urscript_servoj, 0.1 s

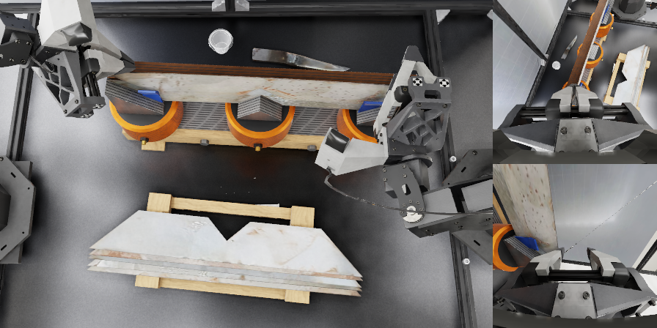R joints 11 -7 44 -73 98 37, 153 -234 256, 99 -7 -16, 16 0 99, 55. L joints 34 -25 37 -13 37 26, 177 153 235, 25 -62 -74, -95 -28 -9, 0. Camera -129 -23 805, 26 1 -97, -1 -100 -1
servoj([0.1919, -0.1199, 0.7744, -1.2664, 1.7165, 0.6510]) # right
rq_move(40) # right
servoj([0.5914, -0.4325, 0.6464, -0.2211, 0.6517, 0.4603]) # left
rq_move(255) # left

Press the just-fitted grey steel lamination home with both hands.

servoj([0.1951, -0.0795, 0.7921, -1.2631, 1.6989, 0.7067]) # right
servoj([0.5800, -0.4155, 0.6899, -0.2366, 0.6062, 0.4808]) # left
